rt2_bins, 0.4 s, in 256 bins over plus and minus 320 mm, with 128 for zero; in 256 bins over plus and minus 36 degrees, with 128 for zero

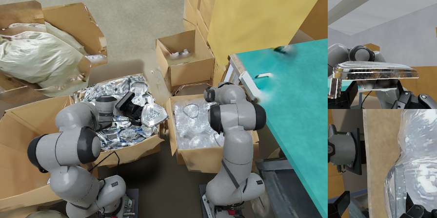R 369 -402 450, -78 5 -63, 63 -4 -78, 88. L 322 44 815, -54 -77 35, -82 58 0, 67. Camera -107 -7 1551, 54 0 -84, -5 -100 -3

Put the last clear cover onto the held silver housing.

0 128 127 128 128 128 128 1 128 128 128 128 128 128 176
